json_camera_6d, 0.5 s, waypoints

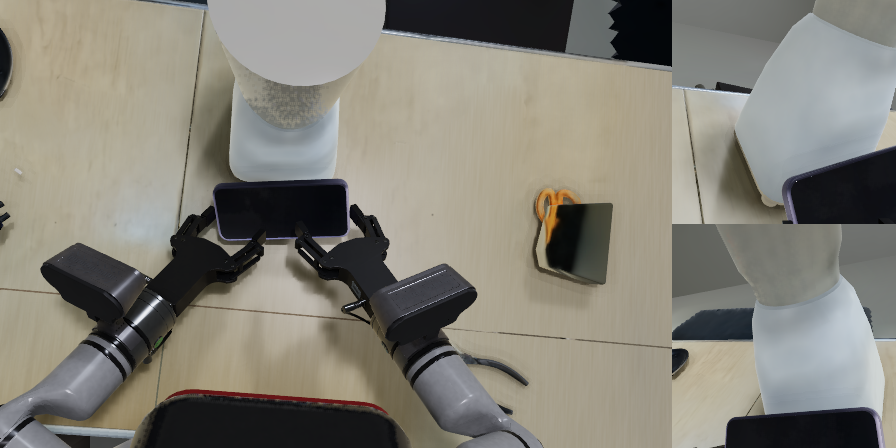R -6 1 767, -48 -66 57, 87 -28 40, 66. L -127 6 779, 48 -59 65, 88 38 -29, 66. Camera 848, 10 -12 -99
{"right": {"position": [-0.006, 0.001, 0.767], "rotation": [0.106, -0.694, -0.712, 0.871, -0.281, 0.403], "gripper": 0.066}, "left": {"position": [-0.127, 0.006, 0.779], "rotation": [0.078, -0.707, -0.703, 0.876, 0.385, -0.289], "gripper": 0.066}}

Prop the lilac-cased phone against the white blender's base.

{"right": {"position": [-0.022, 0.004, 0.763], "rotation": [0.109, -0.680, -0.725, 0.860, -0.301, 0.412], "gripper": 0.066}, "left": {"position": [-0.118, 0.003, 0.770], "rotation": [0.062, -0.674, -0.736, 0.863, 0.407, -0.300], "gripper": 0.066}}
